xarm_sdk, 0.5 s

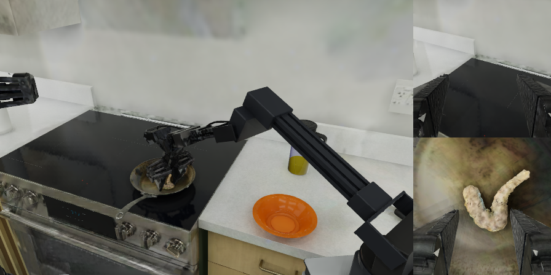R 533 57 17, 32 21 -93, 56 -83 1, 49. L 303 314 443, 100 6 -3, 6 -100 0, 66. Camera -289 3 627, 88 -8 -48, -9 -100 0
right.set_servo_cartesian([533.4, 56.9, 17.5, 179.6, -22.2, 33.9])
right.set_gripper_position(636)
left.set_servo_cartesian([303.4, 313.9, 442.9, -172.7, -88.0, -4.0])
left.set_gripper_position(850)

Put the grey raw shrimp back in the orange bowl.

right.set_servo_cartesian([531.6, 53.9, 76.9, 179.4, -23.3, 34.0])
right.set_gripper_position(646)
left.set_servo_cartesian([303.3, 313.8, 442.9, -172.0, -88.0, -4.7])
